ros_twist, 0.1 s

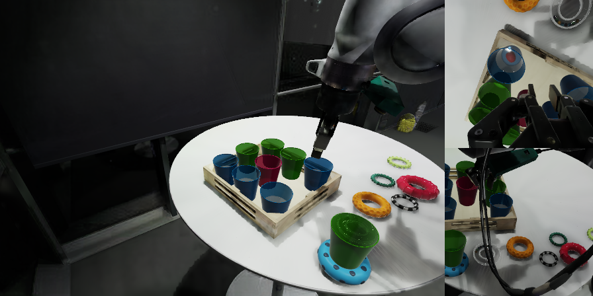R 584 125 166, 14 1 -99, -54 84 -7, 27. Camera 286 563 448, 76 -42 -49, -51 -86 -4

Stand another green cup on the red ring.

twist: {linear: {x: 0.072, y: -0.020, z: -0.021}, angular: {x: -0.08, y: -0.06, z: 0.08}}
gripper: {position: 0.027}
